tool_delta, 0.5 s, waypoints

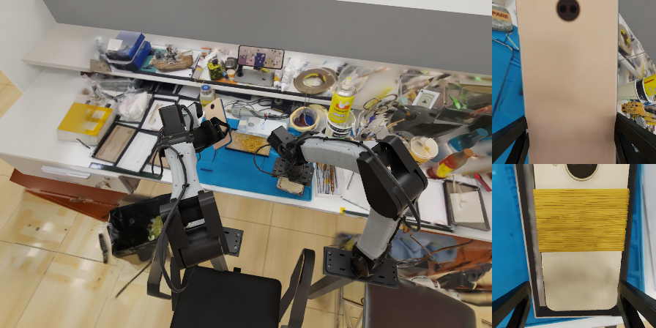R 156 801 440, 8 98 19, 95 -1 -32, 81. L -89 660 526, 51 54 67, 74 -67 -2, 75. Camera 838, 0 85 53, 100 0 0

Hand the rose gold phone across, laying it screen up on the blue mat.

R509492469505502501501 L498510497496497498485
